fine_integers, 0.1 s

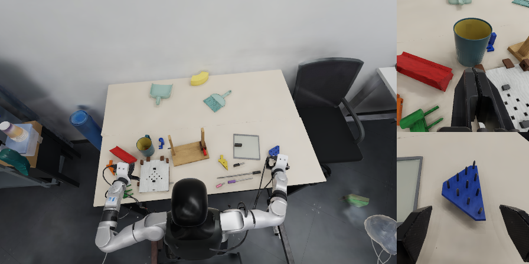R 323 -432 43, 83 -20 -51, -23 -97 0, 78. L 291 299 125, 89 -19 -42, -22 -98 -1, 0. Camera -85 -32 1110, 48 0 -88, -3 -100 -2
32276,-43163,4285,26226,-3085,14855,7766,29146,29880,12484,25375,-2840,16298,0

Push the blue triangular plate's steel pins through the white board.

32376,-43091,4628,26182,-3017,14996,7810,29150,29877,12488,25373,-2859,16290,0
